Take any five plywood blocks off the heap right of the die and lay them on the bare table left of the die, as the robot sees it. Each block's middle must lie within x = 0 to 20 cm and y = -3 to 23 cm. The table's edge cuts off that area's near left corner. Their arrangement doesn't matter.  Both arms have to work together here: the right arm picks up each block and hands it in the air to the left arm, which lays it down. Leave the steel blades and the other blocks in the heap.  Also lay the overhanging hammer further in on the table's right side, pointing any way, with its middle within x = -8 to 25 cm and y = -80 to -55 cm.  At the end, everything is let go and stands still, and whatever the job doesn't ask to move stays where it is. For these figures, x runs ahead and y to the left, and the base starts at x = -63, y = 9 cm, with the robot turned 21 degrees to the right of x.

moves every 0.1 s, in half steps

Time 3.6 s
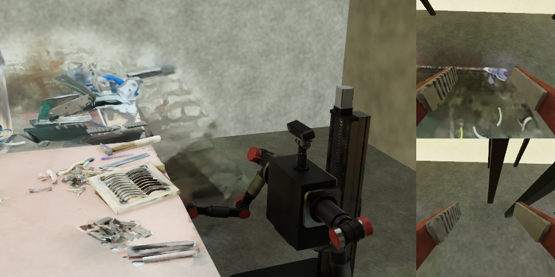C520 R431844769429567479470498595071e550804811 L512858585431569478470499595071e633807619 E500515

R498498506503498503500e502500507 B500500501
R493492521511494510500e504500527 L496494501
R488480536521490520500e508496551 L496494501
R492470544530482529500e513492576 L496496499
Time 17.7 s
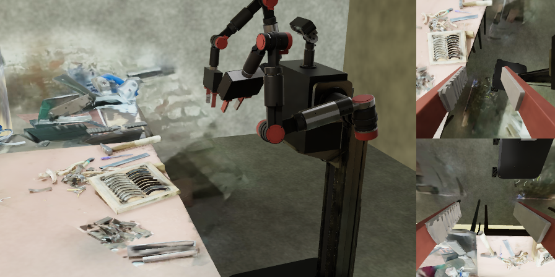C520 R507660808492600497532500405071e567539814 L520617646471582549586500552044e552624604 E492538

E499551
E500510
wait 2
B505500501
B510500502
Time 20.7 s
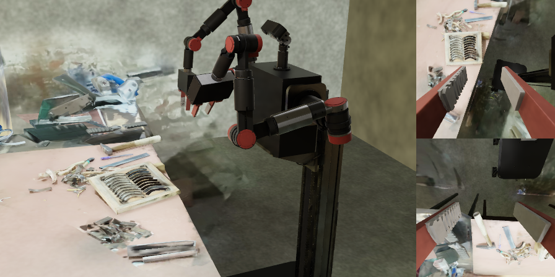C520 R477660796492600497535500406071e537539803 L496617634469582548584500554044e529624594 E491549

B518500503
B518500503
B519500503
B519501503
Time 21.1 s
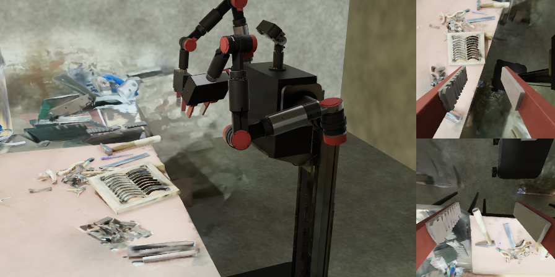C520 R472660794492600497535500406071e532539801 L492617632469582548584500555044e525624592 E491549

B519501503
B518501503
B518501504
B518501503
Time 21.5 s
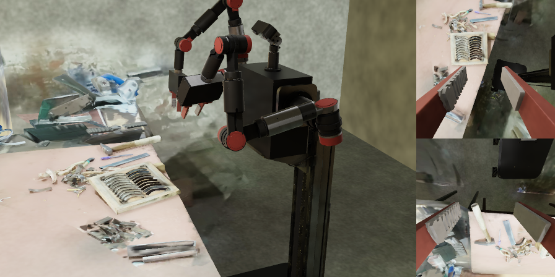C520 R467660791492600497536500407071e526539799 L487617629469582547583500556044e521624589 E491549

B518501503
B518501503
B518501503
B518501504
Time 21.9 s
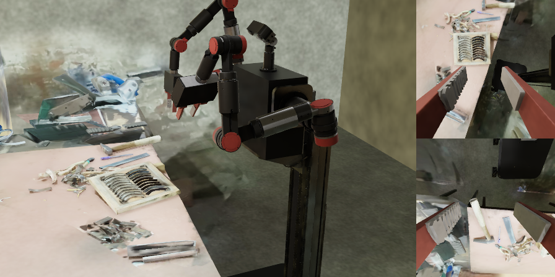C520 R462660789492600497536500407071e521539797 L483617627468582547583500556044e518624587 E491549

B518501503
B519501503
B519501503
B519500503
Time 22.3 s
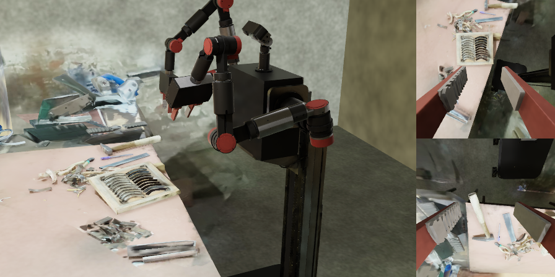C520 R456660786492600497537500407071e516539795 L479617625468582547582500557044e513624585 E491549

B518500503
B518500503
B518501503
B518501503
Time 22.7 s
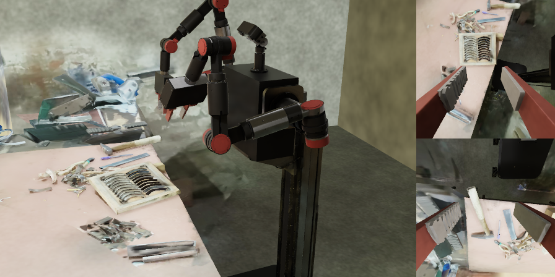C520 R451660784492600497537500407071e510539793 L475617622468582547582500557044e509624583 E491549

B518501504
B518501504
B518501503
B518501503
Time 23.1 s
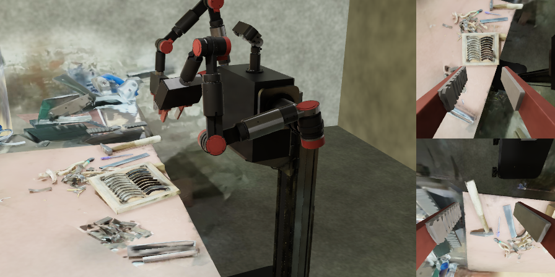C520 R446660781492600497538500408071e505539790 L471617620467582547582500558044e506624581 E491549

B519501503
B519501503
B519501503
B518501503
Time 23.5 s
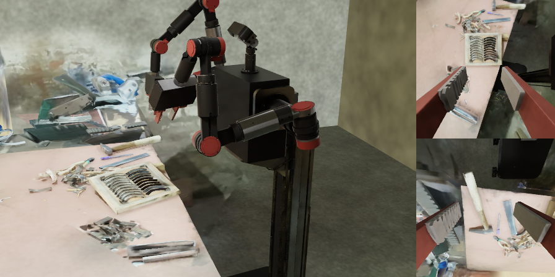C520 R441660778492600497539500408071e500539788 L467617617467582546581500558044e502624579 E491549

B518501503
B518501503
B518501503
B518501503
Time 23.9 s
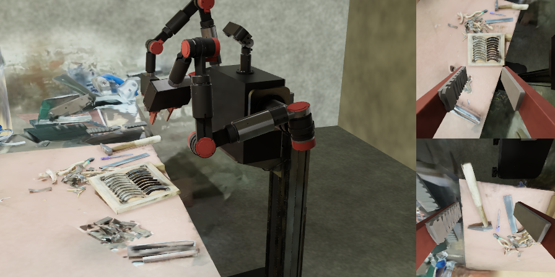C520 R437660776492600497539500408071e496539786 L463617615467582546581500559044e499624577 E491549

B518501503
B518500503
B518500504
B519500504
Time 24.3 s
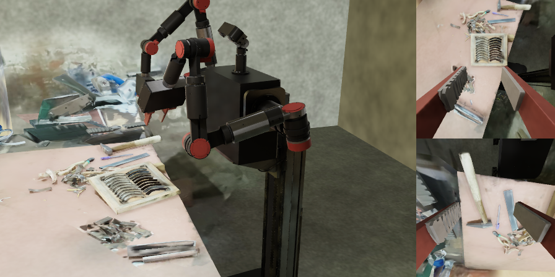C520 R431660773492600497540500408071e490539784 L459617613467582546581500559044e494624574 E491549

B519501503
B519501503
B518501503
B518501503
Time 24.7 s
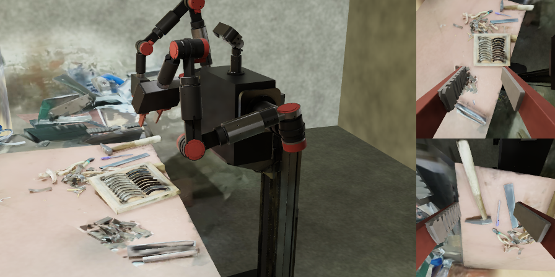C520 R427660771492600497540500408071e486539782 L455617610466582546580500560044e491624572 E491549

B518501503
B518501503
B518501503
B518501503
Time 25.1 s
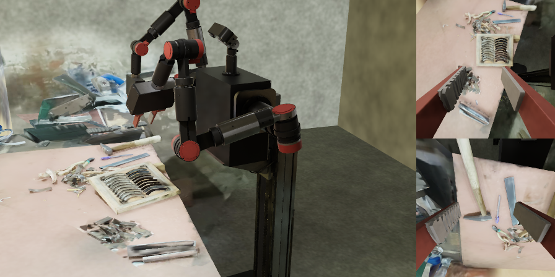C520 R421660768492600496541500409071e480539779 L451617608466582546580500560044e487624570 E491549

B518501503
B518501503
B519501503
B519501504
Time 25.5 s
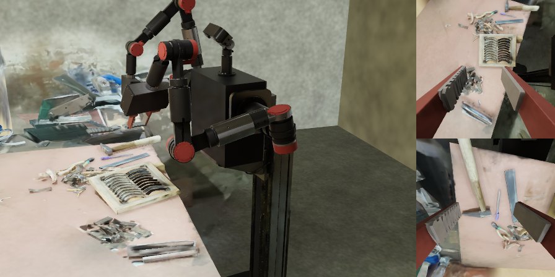C520 R416660765492600496541500409071e475539777 L447617605466582545580500561044e483624567 E491549

B519501504
B518501503
B518501503
B518500503
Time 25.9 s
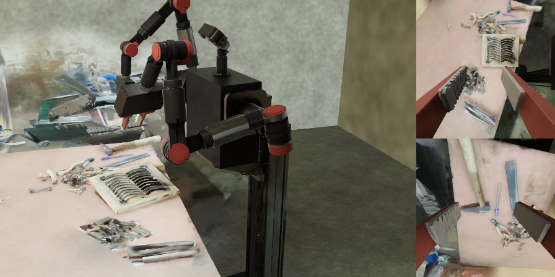C520 R411660762492600496542500409071e470539774 L443617602465582545579500561044e480624565 E491549

B518500503
B518500503
B518501503
B513501502
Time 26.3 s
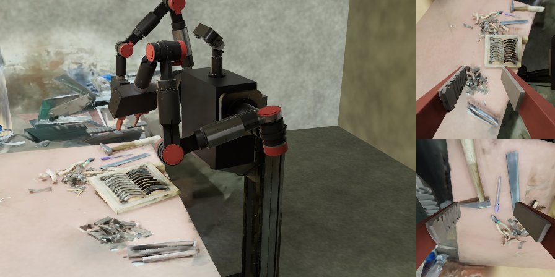C520 R407660760493600496543500410071e465539772 L439617600465582545579500562044e476624563 E491549

B509501502
hold
hold
hold
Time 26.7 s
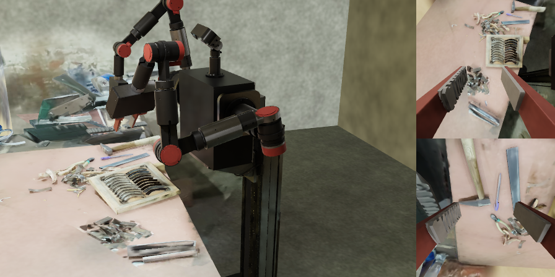C520 R405660759493600496543500410071e462539771 L438617599465582545579500562044e475624562 E491549

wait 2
R494510505501496498500e482500503
R483540514506490495500e441506501
R477574520508484494500e402514499
R481598521507480492500e379528500
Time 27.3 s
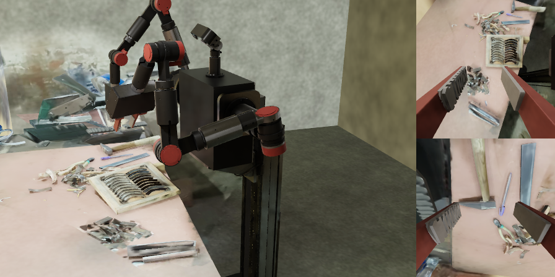C520 R401669761494600500549502413071e452540771 L438617599465582545579500562044e475624562 E491549

R488604517503480490500e378538502
R500592513500480492500e396542504
R506558506500488494500e436530503
R506522502e475512501
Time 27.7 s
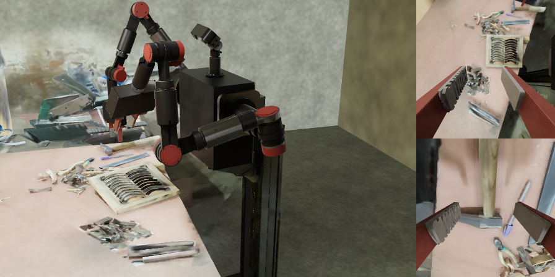C520 R401687764501600501560500420071e431548771 L438617599465582545579500562044e475624562 E491549

R502504501
hold
hold
hold
R501524498500498500477
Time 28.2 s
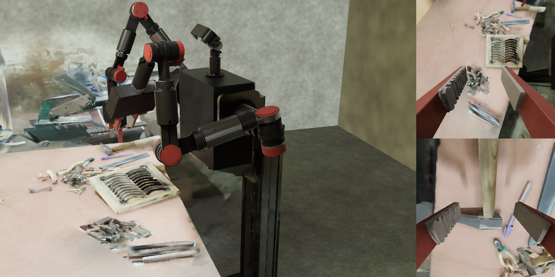C520 R401689764501600500561500421066e429549771 L438617599465582545579500562044e475624562 E491549

R499550496498498499477
R503558497499498498486
R503554497
R502532499
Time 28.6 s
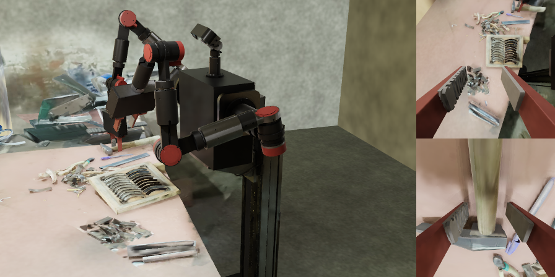C520 R401700763502600499562498421049e419555765 L438617599465582545579500562044e475624562 E491549

R502510501500498500460
R500500500500498500460
R500498500500500500461
R500498500500500500473
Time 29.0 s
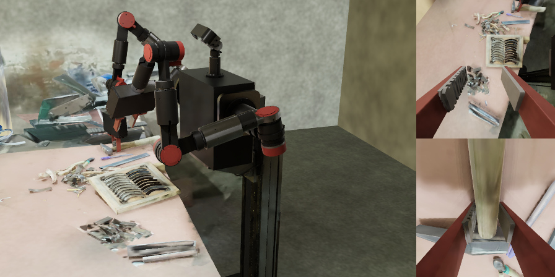C520 R401700763501600499562499422026e419555764 L438617599465582545579500562044e475624562 E491549

R500500500500500500475
R500500500500500500475
R500498500500500500475
R500456500
R500416500
R496444499
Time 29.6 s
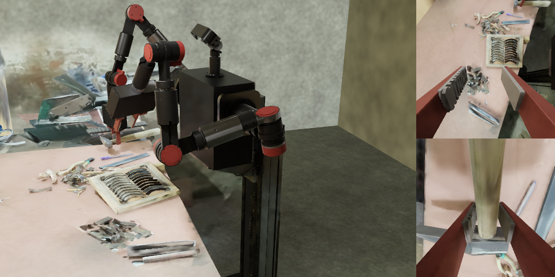C520 R401691763502600500563499422026e426550770 L438617599465582545578500562044e475624562 E491549

R498486499
hold
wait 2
R492500498e495502494
R476502490e486506491
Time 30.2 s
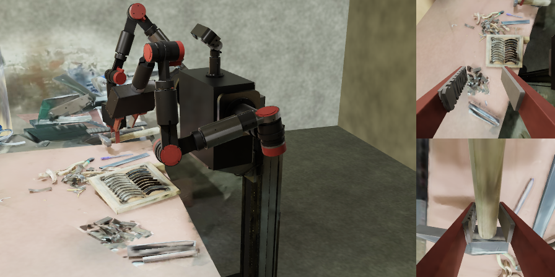C520 R399690763501600500562499422026e427550771 L438617599465582545579500562044e475624562 E491549

R454502480502502501490e475514492
R435504472502506501490e466522489
R419506465501506502490e456528486
R411508462502508501490e452534485
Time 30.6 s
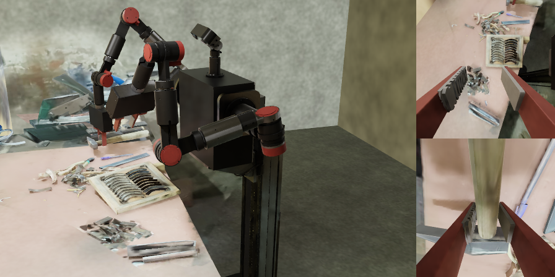C520 R384691756500600501559501419026e419555768 L438617599465582545579500562044e475624562 E491549

R407508461500510500490e448542484
R405510460500512500490e448546484
R413510465500514500490e450548487
R418510468500514500490e454548488
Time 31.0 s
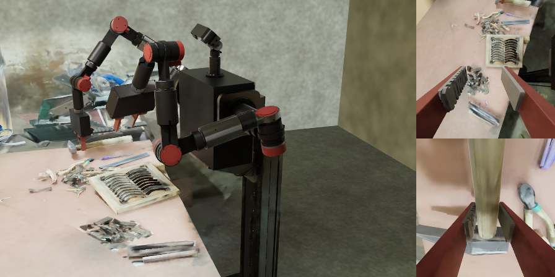C520 R364693748500600501551501414026e409565765 L438617599465582545579500562044e475624562 E491549

R426510475499514498490e457548489
R439510481499514498490e465544491
R454510488500514500490e473536494
R464506493500510500490e481526494
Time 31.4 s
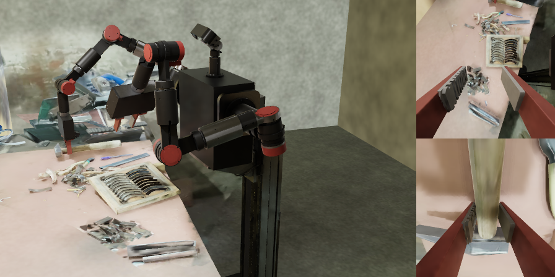C520 R352695744501600500542500409026e402573763 L438617599465582545579500562044e475624562 E491549

R482504499e489516496
R494502498e496506499
hold
hold
